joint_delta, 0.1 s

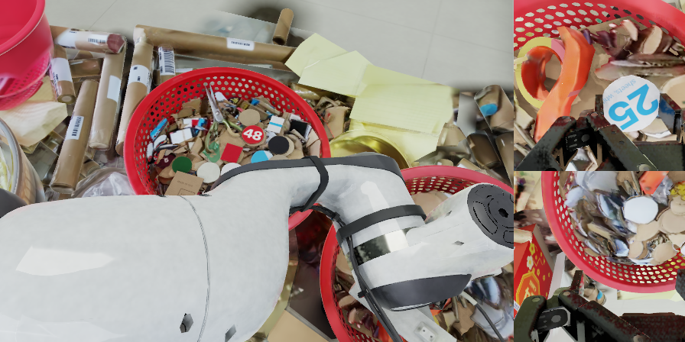R joints -6 -64 -6 -160 0 127 -11, 351 -363 407, 51 1 -86, 1 100 2, 88. L joints -36 12 -19 -113 5 124 -39, 353 -174 221, 0 1 -100, 34 94 0, 56. Camera 157 5 876, 46 17 -87, 33 -94 0

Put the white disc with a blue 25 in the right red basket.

L499502500498501505498492
